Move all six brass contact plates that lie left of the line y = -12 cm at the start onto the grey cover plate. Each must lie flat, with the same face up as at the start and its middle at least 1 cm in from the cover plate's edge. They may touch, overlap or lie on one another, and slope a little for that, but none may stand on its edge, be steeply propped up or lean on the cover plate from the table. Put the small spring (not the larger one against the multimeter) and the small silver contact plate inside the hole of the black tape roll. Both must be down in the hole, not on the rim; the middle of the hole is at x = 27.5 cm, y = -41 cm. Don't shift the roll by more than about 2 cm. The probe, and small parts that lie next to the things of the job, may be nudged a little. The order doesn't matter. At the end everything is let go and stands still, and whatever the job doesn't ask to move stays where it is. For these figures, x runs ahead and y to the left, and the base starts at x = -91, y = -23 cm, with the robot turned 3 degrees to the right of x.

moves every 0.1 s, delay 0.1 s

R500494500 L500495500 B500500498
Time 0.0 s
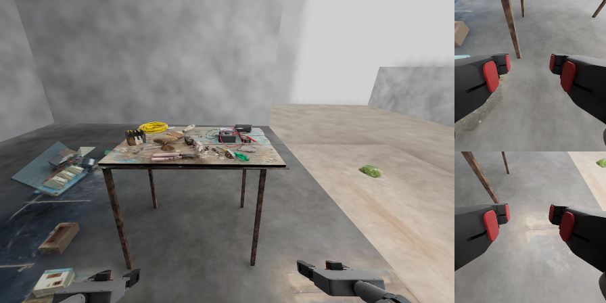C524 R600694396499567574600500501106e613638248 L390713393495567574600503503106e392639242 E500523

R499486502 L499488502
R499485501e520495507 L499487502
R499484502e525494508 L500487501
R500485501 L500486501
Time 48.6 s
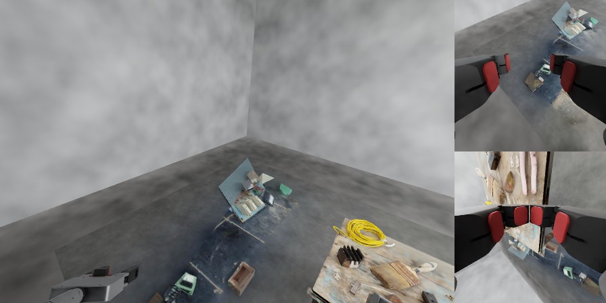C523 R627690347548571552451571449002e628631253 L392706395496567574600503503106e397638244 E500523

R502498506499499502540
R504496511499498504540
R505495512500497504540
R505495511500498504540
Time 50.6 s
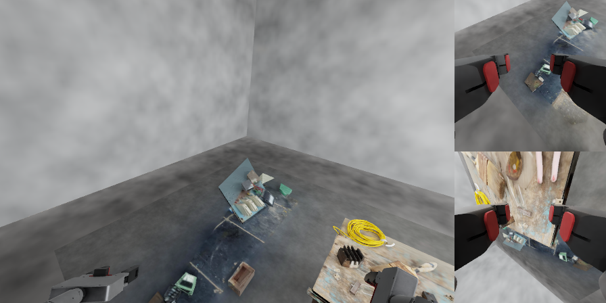C523 R632686360529580553444559442106e638627254 L392706395496567574600503503106e397638244 E500523

R501499504
R502498503500499501500
R501498503
R502498503500499501500e496503499
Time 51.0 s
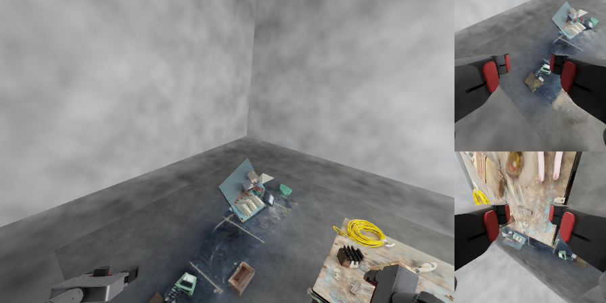C523 R633685362527580553444558441106e638627254 L392706395496567574600503503106e397638244 E500523

R501499503e495503499
hold
hold
hold
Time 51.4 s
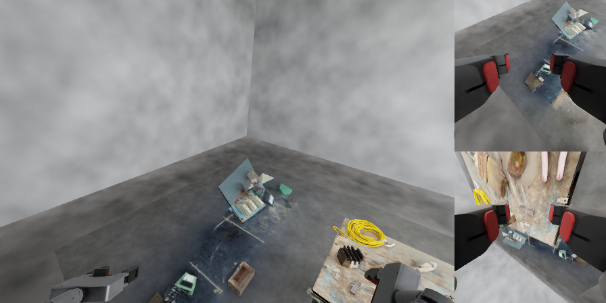C523 R634684363527580553444558441106e638627253 L392706395496567574600503503106e397638244 E500523

hold
R503505499
R507510499
R506509499
R503506500
R501505500
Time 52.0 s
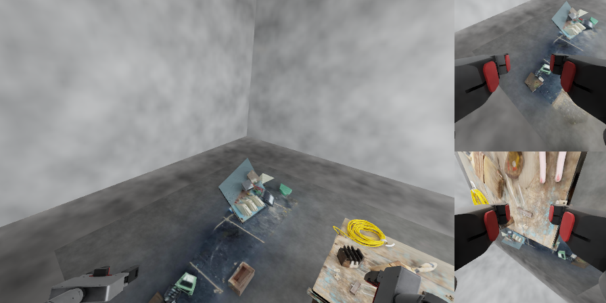C523 R635688363526580553444558440106e639627251 L392706395496567574600503503106e397638244 E500523

R499505497
R497506495
R497504497
R499501499e494504499
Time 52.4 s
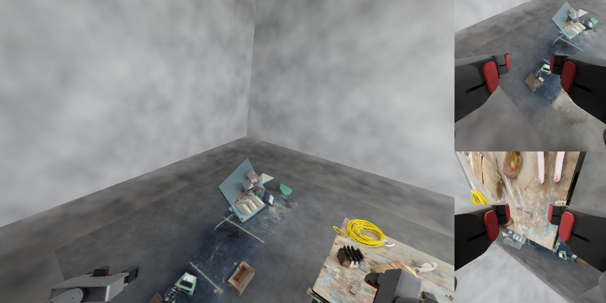C523 R635689362526580554444558441106e639627249 L392706395496567574600503503106e397638244 E500523

R500497499e494503500
R500495499
R500494500
R499492500
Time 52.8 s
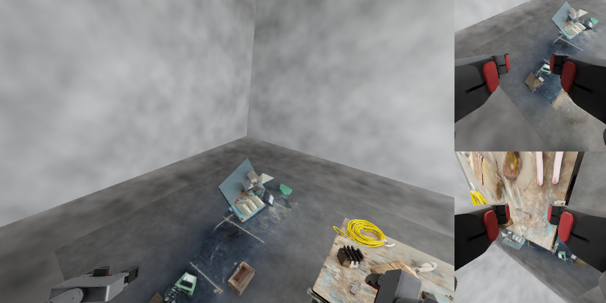C523 R635689361527581553444558441106e637628250 L392706395496567574600503503106e397638244 E500523

R495494496499501499500
R492498492499502497500
R490499491500502496500
R490498490500502496500e481508499
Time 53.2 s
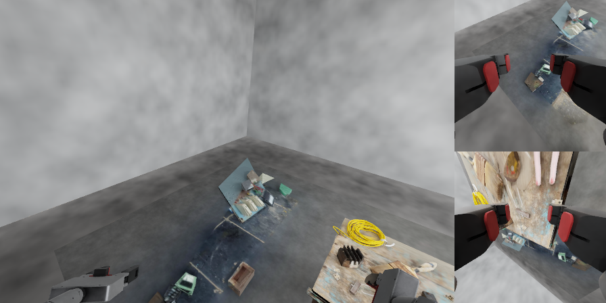C523 R633687359530580552445559441106e634629252 L392706395496567574600503503106e397638244 E500523

R490498490500502496500e480508499
R490499490500502497500
R489499490500502497500
R493499493500501497500
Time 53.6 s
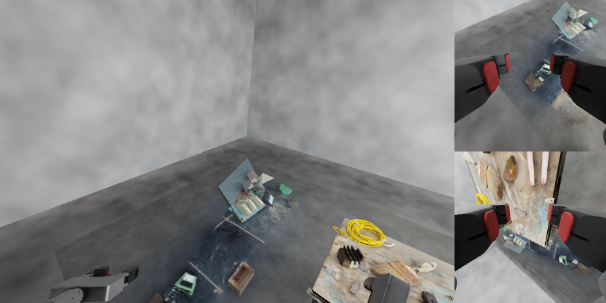C523 R627686354536578551446562443106e627632252 L392706395496567574600503503106e397638244 E500523

R497505496500501497500
R500511496
R500513495501501498500
R500513496501501497500e494503487
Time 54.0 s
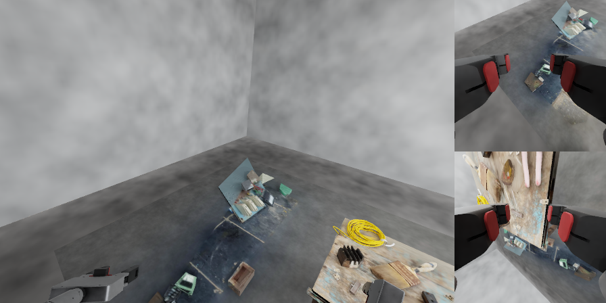C523 R626689353539577551447564444106e624633250 L392706395496567574600503503106e397638244 E500523

R500512496e494503489
R499510497501500499500
R500509497501501498500
R500508497
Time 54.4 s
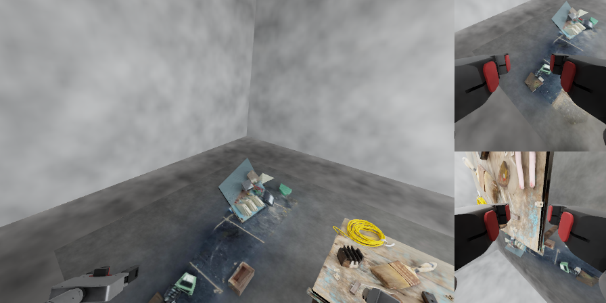C523 R627694351542575551449566445106e623634246 L392706395496567574600503503106e397638244 E500523

R500507497501501498500
R500504498
R500504499
R500505499
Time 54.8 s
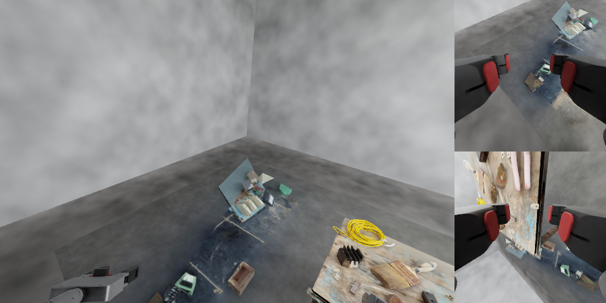C523 R626697350544574551450568446106e622634245 L392706395496567574600503503106e397638244 E500523

R500505498
R500505498500500499500
R500504499
R500503499501501499500
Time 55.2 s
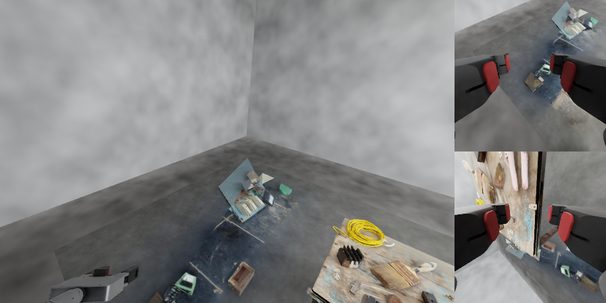C523 R626699349545573551450568447106e622634244 L392706395496567574600503503106e397638244 E500523

R500503499
R500503499
R500503499500500499500
R500504499
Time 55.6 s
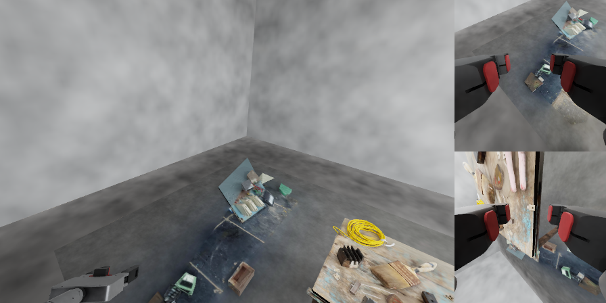C523 R627700349546572552451569448106e621634243 L392706395496567574600503503106e397638244 E500523

R500504499
R500503499500500499500
R500503498
R500503498
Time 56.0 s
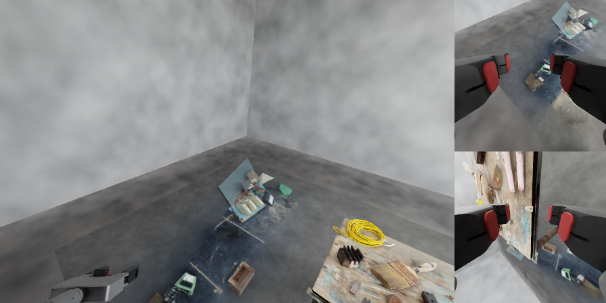C523 R627702348547572552451570448106e621635243 L392706395496567574600503503106e397638244 E500523

R500503499501501499500
R500503500
hold
hold
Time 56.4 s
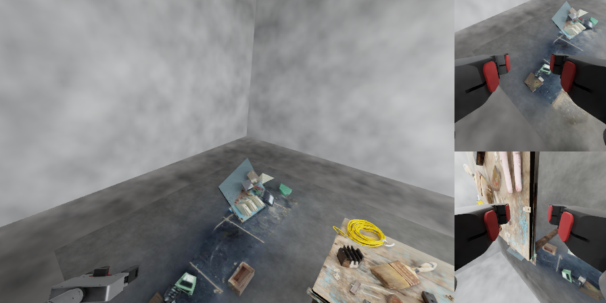C523 R627703348548571552452571448106e620635242 L392706395496567574600503503106e397638244 E500523

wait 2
R501500499500500500460
R502500497500500500460
R503500497500500500469
R503499498500500500476
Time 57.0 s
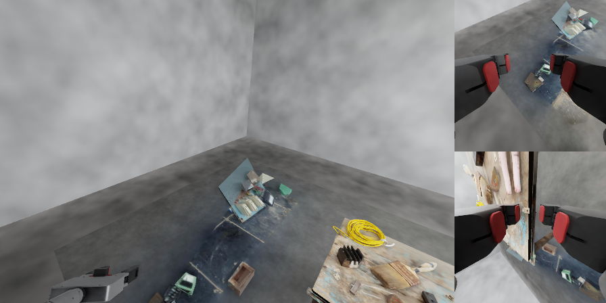C523 R627703347548570552452571449016e621635242 L392706395496567574600503503106e397638244 E500523

R502498500500500500514
hold
hold
R500500500500500500506
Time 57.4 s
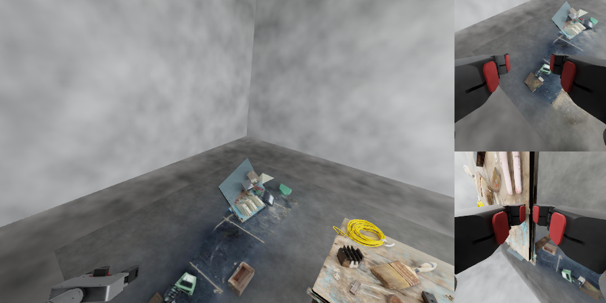C523 R627703347548571552451571449017e621635241 L392706395496567574600503503106e397638244 E500523

R500499500500500500513
hold
hold
R500500500500500500505
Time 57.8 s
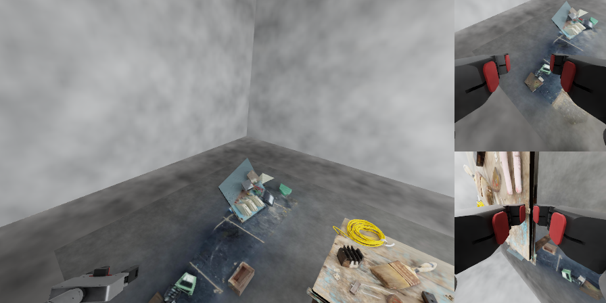C523 R627703347548571552451571449024e621635241 L392706395496567574600503503106e397638244 E500523

R500500500500500500511
hold
hold
hold
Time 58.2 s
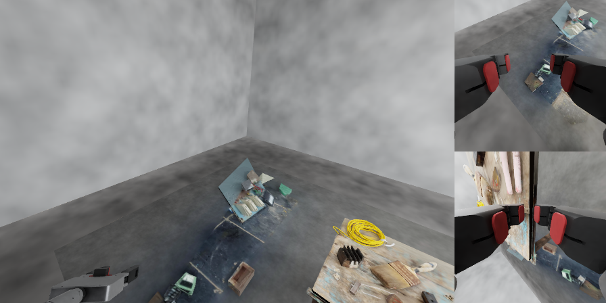C523 R627703347548571552451571449020e621635241 L392706395496567574600503503106e397638244 E500523

R500500500500500500513
R500500500500500500512
hold
hold
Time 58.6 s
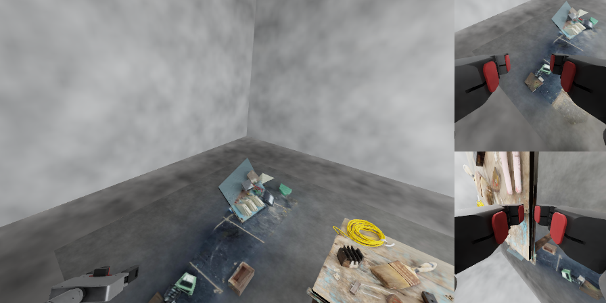C523 R627703347548571552451570448024e621635241 L392706395496567574600503503106e397638244 E500523

R500500500500500500509
R500500500500500500513
hold
hold
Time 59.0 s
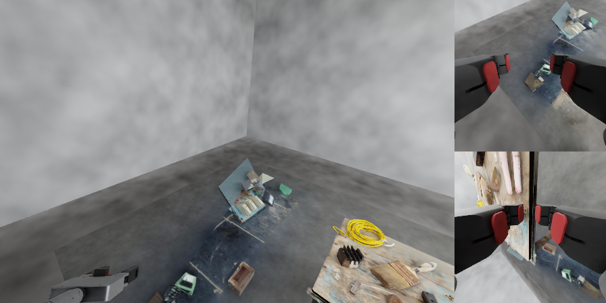C523 R627703347548571552451570448034e621635241 L392706395496567574600503503106e397638244 E500523

R500499500500500500506
R500499500500500500512
hold
hold
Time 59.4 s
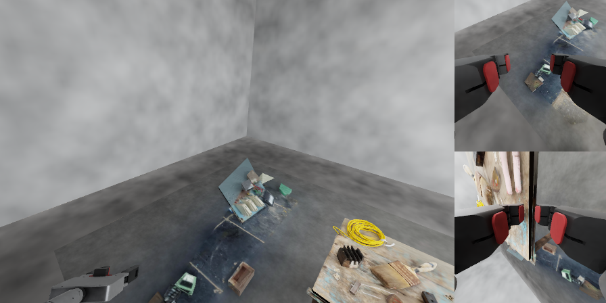C523 R627703347548571552451570448019e621635241 L392706395496567574600503503106e397638244 E500523

R500500500500500500513
R500500500500500500509
hold
R500500500500500500505
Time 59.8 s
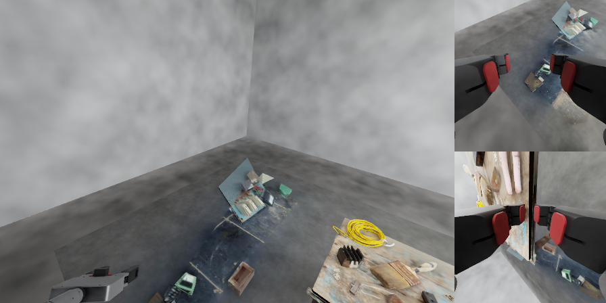C523 R627703347548571552451570448026e621635241 L392706395496567574600503503106e397638244 E500523

R500500500500500500512
R500500500500500500508
hold
R500500500500500500505
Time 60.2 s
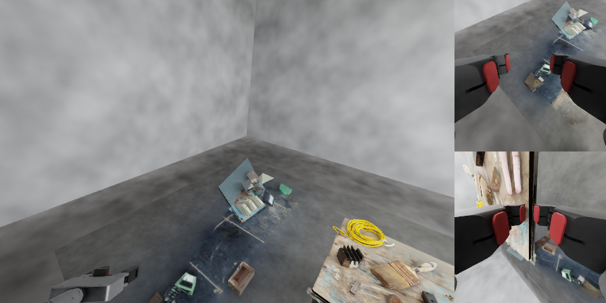C523 R627703347548571552451570448024e621635241 L392706395496567574600503503106e397638244 E500523

R500500500500500500513
hold
hold
R500499500500500500507
